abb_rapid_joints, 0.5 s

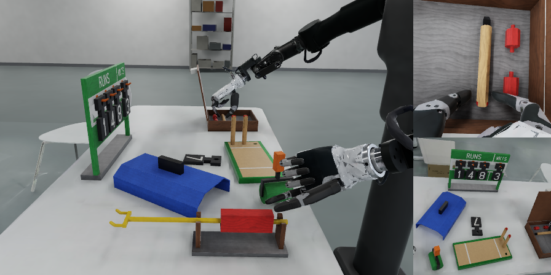R joints 48 -30 12 20 -85 3 38, 482 -342 24, -2 41 -91, 98 19 7, 23, tips -1 105 196, -2 161 204, -11 117 143, -31 122 144, -48 130 145. L joints -34 70 -1 -97 -148 5 25, 355 354 83, 80 32 -52, 9 -90 -42, 67, tips 26 86 198, 27 178 208, 31 119 145, 49 121 142, 66 128 140. Camera 427 808 370, 10 -93 -36, -99 -11 1
T_ROB_R: MoveAbsJ [47.6,-29.9,11.9,20.3,-84.9,3.1,38.0], vmax, fine, tool0;
T_ROB_R: g_MoveTo 23.0;
T_ROB_R: Set_thumb [-0.5,104.7,196.4];
T_ROB_R: Set_index [-1.6,160.5,204.4];
T_ROB_R: Set_middle [-11.0,117.1,143.3];
T_ROB_R: Set_ring [-30.6,122.0,144.4];
T_ROB_R: Set_little [-47.9,129.6,144.6];
T_ROB_L: MoveAbsJ [-33.7,69.6,-1.4,-97.4,-147.9,4.8,25.2], vmax, fine, tool0;
T_ROB_L: g_MoveTo 67.2;
T_ROB_L: Set_thumb [25.5,85.9,197.8];
T_ROB_L: Set_index [27.3,177.9,208.2];
T_ROB_L: Set_middle [31.2,118.9,145.5];
T_ROB_L: Set_ring [49.5,121.0,142.0];
T_ROB_L: Set_little [66.2,128.2,139.8];

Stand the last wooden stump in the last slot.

T_ROB_R: MoveAbsJ [47.8,-28.2,11.8,17.4,-85.0,3.2,39.3], vmax, fine, tool0;
T_ROB_R: g_MoveTo 2.8;
T_ROB_R: Set_thumb [-0.6,109.2,195.6];
T_ROB_R: Set_index [-1.8,155.9,202.9];
T_ROB_R: Set_ring [-30.5,122.0,144.3];
T_ROB_L: g_MoveTo 71.5;
T_ROB_L: Set_thumb [25.5,86.2,197.8];
T_ROB_L: Set_index [27.3,177.6,208.2];
